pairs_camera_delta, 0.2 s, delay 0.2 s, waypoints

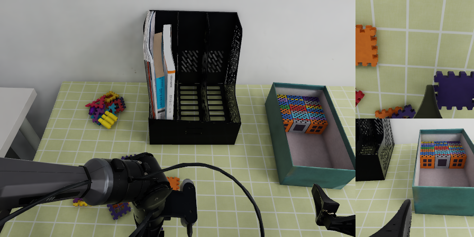R 322 143 511, -2 -48 88, 100 4 5, 100. L -56 229 564, -4 63 78, 3 78 -63, 47. Camera 629, 1 -65 -76

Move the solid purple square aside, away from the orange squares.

R: position x=+0 y=+0 z=+0 | L: position x=+11 y=+7 z=+1 rotation rx=-1.0 ry=+0.7 rz=+0.5 grip=-12
